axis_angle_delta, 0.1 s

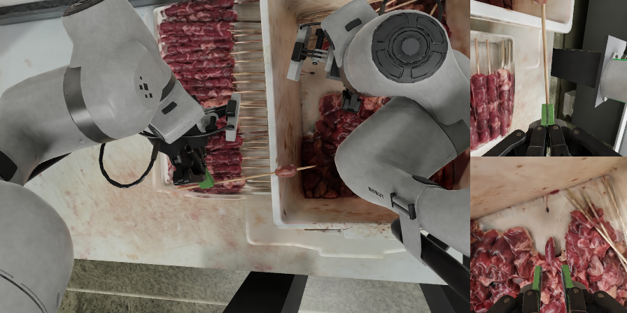R 552 8 101, 5 15 -99, 97 -24 1, 28. L 373 254 211, -70 -13 -70, -69 -12 71, 3. Camera 462 9 859, -7 28 -96, -3 -96 -28

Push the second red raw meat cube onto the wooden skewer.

right position: -0.1 -0.3 -2.7; rotation: -0.74 0.60 0.29 1.9; gripper: 2.8
left position: 0.0 0.0 0.0; gripper: 0.0
